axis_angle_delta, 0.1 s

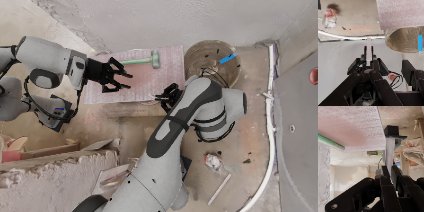R 307 -331 475, -18 86 -48, -98 -19 1, 12. L 314 -210 561, 16 -69 -71, 97 24 -1, 41. Camera 225 -518 1149, 7 25 -97, 39 -90 -20

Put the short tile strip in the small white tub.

right position: 1.8 1.3 0.3; rotation: 0.11 0.26 0.96 2.2; gripper: 0.0
left position: 0.4 -2.2 0.3; rotation: -0.53 -0.27 0.81 1.5; gripper: 4.2
